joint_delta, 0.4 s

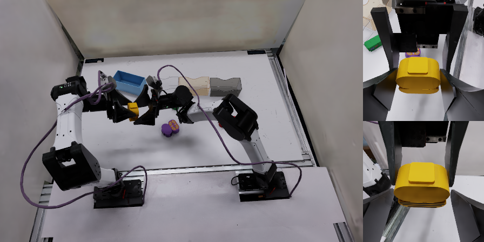R joints 49 127 78 72 -54 32, 242 203 234, -26 94 23, 93 31 -20, 85. L joints 14 80 73 -81 73 75, 248 211 268, 24 -93 -29, -93 -30 20, 63. Camera -191 27 936, 48 -1 -88, -5 -100 -2

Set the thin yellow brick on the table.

R500500501499501499463 L500500500500500500485
